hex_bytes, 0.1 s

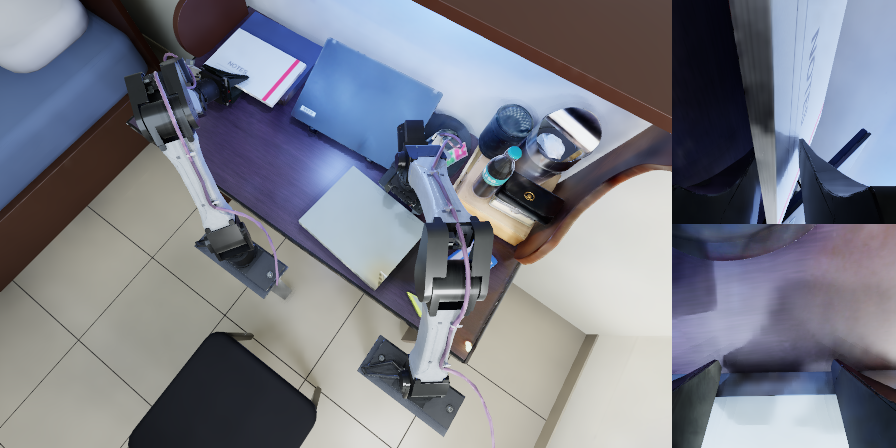R 174 834 338, 20 96 19, 73 -2 -68, 83. L -270 820 697, 50 38 78, 19 -92 33, 25. Camera 853, 0 95 31, 100 0 0

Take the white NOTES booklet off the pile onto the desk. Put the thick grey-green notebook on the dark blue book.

7718107DB8018048170097FD8457DE800800800FFF
